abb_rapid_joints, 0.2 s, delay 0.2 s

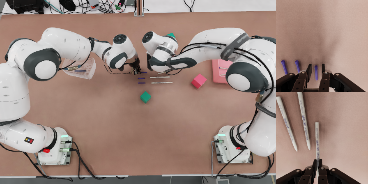R joints 38 35 8 -101 -24 111 -33, 445 -194 61, -3 -48 -88, 100 3 -5, 9. L joints -22 42 -25 -108 10 156 -140, 455 16 23, 0 -27 -96, 100 2 -1, 27. Camera -93 21 1040, 36 0 -93, -1 -100 -1
T_ROB_R: MoveAbsJ [37.6,35.2,7.5,-101.0,-23.7,110.8,-33.3], vmax, fine, tool0;
T_ROB_R: g_MoveTo 9.1;
T_ROB_L: MoveAbsJ [-22.4,41.8,-25.1,-107.7,10.1,156.4,-139.8], vmax, fine, tool0;
T_ROB_L: g_MoveTo 26.7;

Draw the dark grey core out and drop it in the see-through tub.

T_ROB_R: MoveAbsJ [41.7,38.4,5.9,-93.2,-26.8,101.5,-30.7], vmax, fine, tool0;
T_ROB_R: g_MoveTo 0.5;
T_ROB_L: MoveAbsJ [-10.3,47.9,-38.2,-112.4,4.2,172.3,-127.8], vmax, fine, tool0;
T_ROB_L: g_MoveTo 26.4;
